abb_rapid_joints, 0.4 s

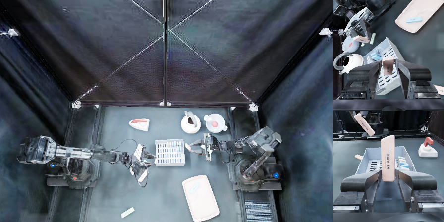R joints -48 7 70 -51 -75 12, 113 -145 113, -2 99 -16, 100 1 -4, 20. L joints 4 -14 47 16 0 23, 26 53 179, 4 -84 -55, -79 31 -53, 20. Camera -211 -2 1252, 44 0 -90, 1 -100 1
T_ROB_R: MoveAbsJ [-48.4,7.5,70.2,-51.0,-74.5,11.8], vmax, fine, tool0;
T_ROB_R: g_MoveTo 20.3;
T_ROB_L: MoveAbsJ [3.7,-14.4,47.0,16.1,0.4,23.1], vmax, fine, tool0;
T_ROB_L: g_MoveTo 20.1;

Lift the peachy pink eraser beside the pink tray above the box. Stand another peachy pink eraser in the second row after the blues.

T_ROB_R: MoveAbsJ [-48.7,7.6,69.8,-51.6,-74.6,12.2], vmax, fine, tool0;
T_ROB_R: g_MoveTo 0.0;
T_ROB_L: MoveAbsJ [9.8,-7.2,42.9,19.4,-11.8,4.9], vmax, fine, tool0;
T_ROB_L: g_MoveTo 0.0;
